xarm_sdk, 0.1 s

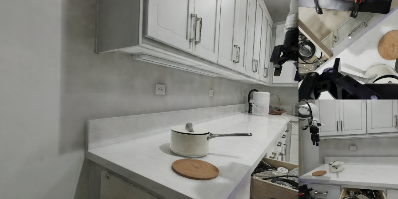R 262 29 373, 5 13 -99, -7 99 13, 87. Camera -324 608 308, 99 -14 -5, -14 -99 4
arm.set_servo_cartesian([262.3, 28.9, 372.8, 172.8, 3.1, -176.6])
arm.set_gripper_position(850)

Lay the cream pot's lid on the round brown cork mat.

arm.set_servo_cartesian([275.0, 30.4, 373.7, 173.5, 3.0, -177.5])
